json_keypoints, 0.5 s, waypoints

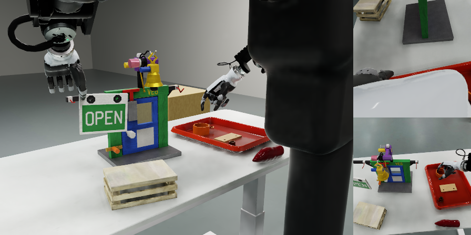R 467 -161 124, -6 74 -67, 98 -8 -17, 62, tips -28 94 193, -34 180 213, -42 112 160, -63 117 152, -84 123 145. L 429 327 235, -7 -43 -90, 97 -23 3, 8, tips 23 126 188, 24 172 197, 32 129 148, 54 134 141, 75 138 136. Camera -334 658 391, 74 -62 -25, -64 -77 0
{"right": {"points": [473.4, -250.7, 203.8, 426.3, -158.3, 130.7, 507.1, -164.6, 117.0], "thumb": [-28.1, 94.4, 192.7], "index": [-33.6, 179.9, 212.8], "middle": [-42.2, 112.4, 160.4], "ring": [-63.0, 117.2, 152.1], "little": [-83.8, 122.6, 145.1]}, "left": {"points": [437.2, 378.8, 342.7, 442.0, 323.8, 235.2, 415.2, 330.2, 234.3], "thumb": [22.8, 126.2, 187.6], "index": [24.1, 171.7, 197.2], "middle": [32.2, 129.2, 147.6], "ring": [53.9, 133.9, 141.5], "little": [75.3, 137.8, 135.7]}}

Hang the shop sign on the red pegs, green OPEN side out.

{"right": {"points": [519.3, -222.2, 201.8, 463.2, -197.5, 86.5, 562.0, -169.5, 90.3], "thumb": [-27.7, 89.9, 192.4], "index": [-31.6, 186.4, 210.4]}, "left": {"points": [490.3, 400.0, 327.0, 494.8, 341.7, 221.8, 474.9, 343.5, 221.8], "thumb": [22.8, 126.0, 187.7]}}
